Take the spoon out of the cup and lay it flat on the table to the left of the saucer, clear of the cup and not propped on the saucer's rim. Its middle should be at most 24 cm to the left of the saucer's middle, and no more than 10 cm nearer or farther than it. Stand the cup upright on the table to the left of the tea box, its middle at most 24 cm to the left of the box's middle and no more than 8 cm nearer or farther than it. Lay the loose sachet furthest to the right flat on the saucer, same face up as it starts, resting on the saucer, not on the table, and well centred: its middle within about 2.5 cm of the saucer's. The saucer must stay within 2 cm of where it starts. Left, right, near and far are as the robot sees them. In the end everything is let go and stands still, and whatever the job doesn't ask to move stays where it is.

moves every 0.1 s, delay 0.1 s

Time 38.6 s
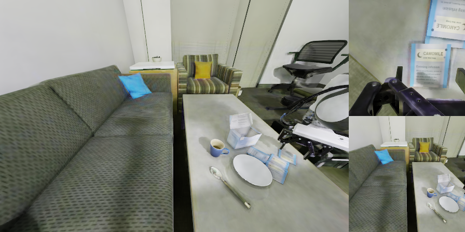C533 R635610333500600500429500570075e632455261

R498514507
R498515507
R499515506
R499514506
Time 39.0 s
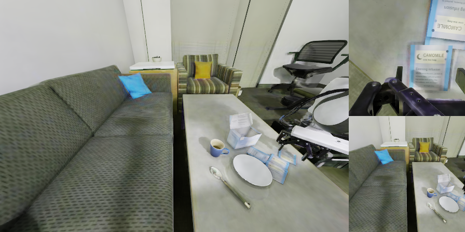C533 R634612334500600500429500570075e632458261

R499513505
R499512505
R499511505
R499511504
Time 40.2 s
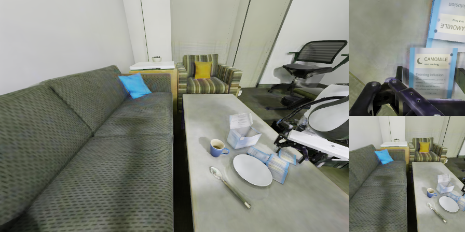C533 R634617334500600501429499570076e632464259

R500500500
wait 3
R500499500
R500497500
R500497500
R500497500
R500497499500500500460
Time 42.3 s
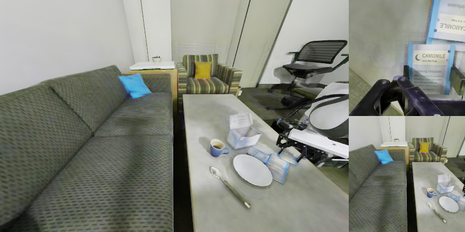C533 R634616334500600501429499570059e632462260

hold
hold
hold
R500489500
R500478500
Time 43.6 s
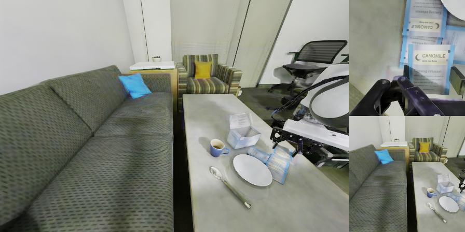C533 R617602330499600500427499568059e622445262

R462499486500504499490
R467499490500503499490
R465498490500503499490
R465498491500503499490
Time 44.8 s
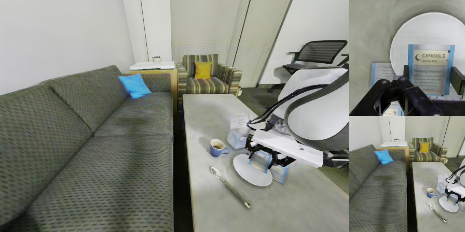C533 R584603318499600499427500569059e603443258

R496523505501503499490
R496523508501503499490
R496522509502503499490
R495519510502503499490
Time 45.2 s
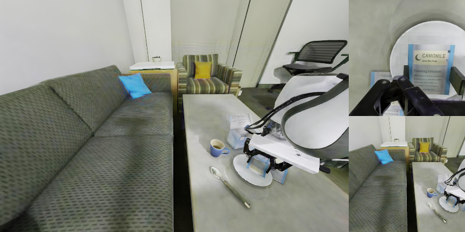C533 R582606316499600498427500569059e602446258

R496518509502503499490
R497518510502503499490
R497519510501503499490
R498518510501503499490
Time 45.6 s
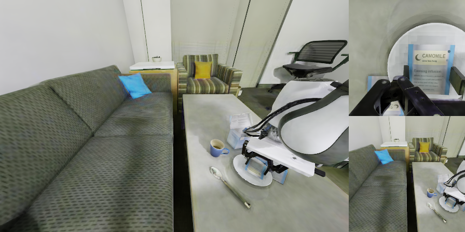C533 R582609316499600499428500569059e602449257

R498515509
R499513508
R499510507
R499509507
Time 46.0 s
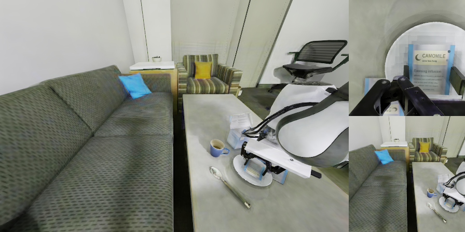C533 R581611316499600499428500569059e602451257

R499509507
R498508507
R498505507
R497502506
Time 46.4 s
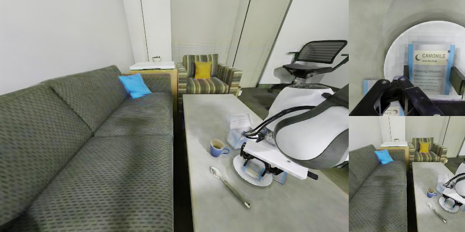C533 R582613317500600499429500571059e601454256

R498499505
R500498502
R501498500
R501498498
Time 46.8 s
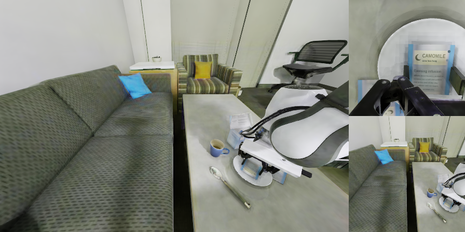C533 R581613319500600500430500571059e601455256

R501499498
R501499498
R501499498
R501499498
R501499498
R501498498
R501498498
R501498498
R500498499
R500498500
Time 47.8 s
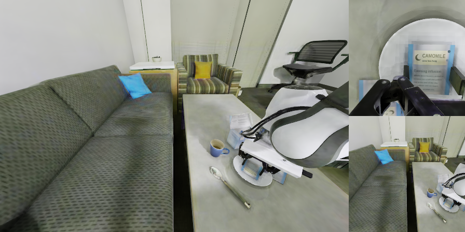C533 R581614318500600499430501571059e601455256

R500497500
R500497500
R500498500
R500498500501499500514
R500499500501499500513
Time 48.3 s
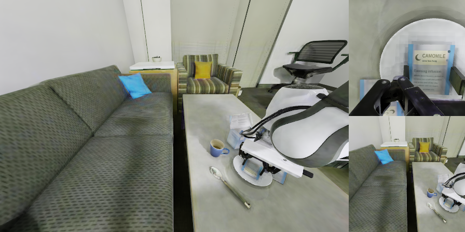C533 R581613318500600499430501571059e601455256

R499500500501499500513
R499500501501499500506
R499487501
R499473501
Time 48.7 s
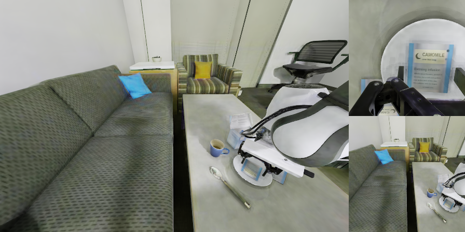C533 R581613318500600499430501571072e601453256

R499455501500499500506
R499441499500499500506
R500437498499499500510
R501439495499499500506
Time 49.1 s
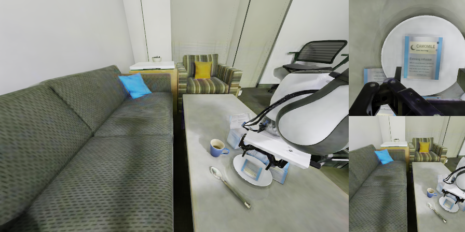C533 R581602320500600501430499571079e601444257

R502450492499499500508
R502460490
R502476491
R501487493
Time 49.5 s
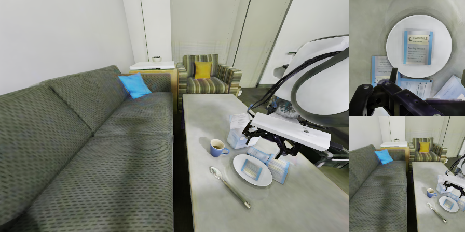C533 R581588320500600501430499571088e601430256

R500495495
R499499497
hold
R498500501
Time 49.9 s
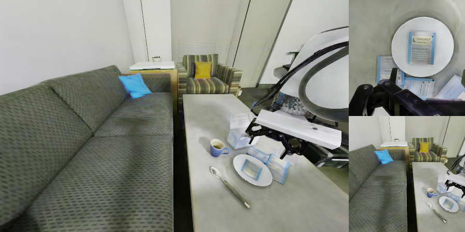C533 R582586318500600500430500571088e601427256

R497500502
R497500502
R498500502
R498500502
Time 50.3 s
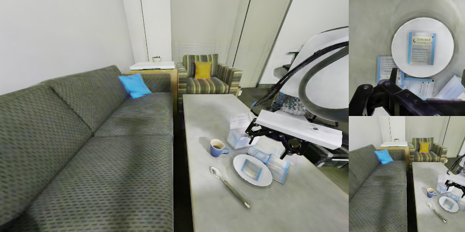C533 R581585318500600500429500570088e601427256

R499500502
R500501502
R500501502
R500501502
hold
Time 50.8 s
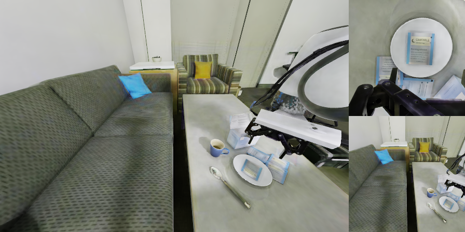C533 R581585318500600500429500570088e601427256

hold
R501502500
R501502499
R501502500
R501502500
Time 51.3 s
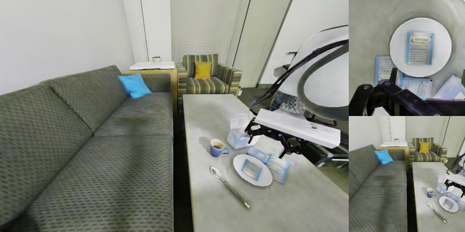C533 R581585318500600500429500570088e601427256

R501502500
R501502501
R501502501
hold
hold
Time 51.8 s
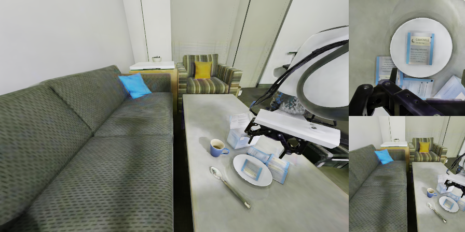C533 R581585318500600500429500570088e601427256

hold
hold
hold
hold
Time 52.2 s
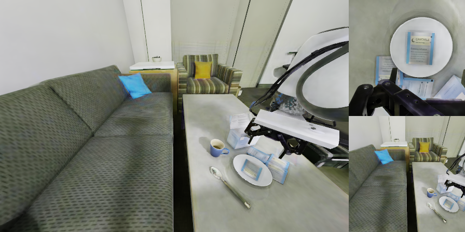C533 R581586318500600500429500570088e601427256

hold
hold
hold
hold
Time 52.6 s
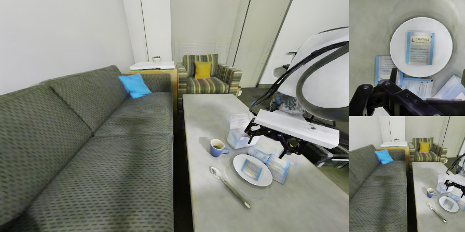C533 R581586318500600500429500570088e601427256

hold
hold
hold
hold
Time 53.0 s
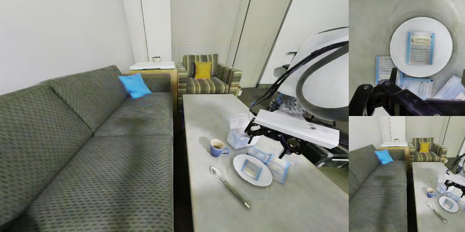C533 R581586318500600500429500570088e601427256

done
